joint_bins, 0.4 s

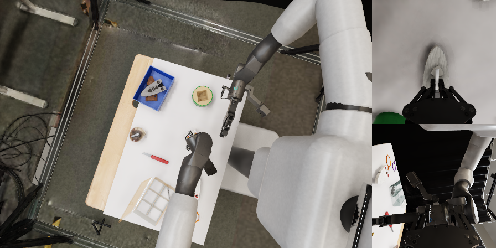R joints 60 74 -124 -106 -64 -18 -64, 196 -102 243, 10 99 11, 2 -12 99, 35. L joints -76 6 116 -89 40 -41 -54, 281 -36 50, 0 0 -100, 74 67 0, 7. Camera 325 -62 927, 2 -6 -100, -97 -25 -1

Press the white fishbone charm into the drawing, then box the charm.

128 128 128 128 128 128 128 128 129 128 128 130 130 128 129 0
